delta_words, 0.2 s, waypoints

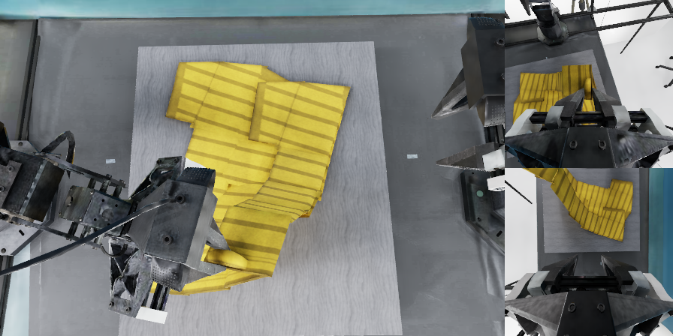R 205 490 181, -50 87 1, 1 0 100, 51. L -49 490 47, 64 75 -18, -24 -3 -97, 13. Camera 790, -2 96 29, 100 2 0

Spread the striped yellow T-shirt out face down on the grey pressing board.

R right 0 tipaway 0 close 1 L right 1 down 36 near 25 tipnear 4 tipleft 2 close 13
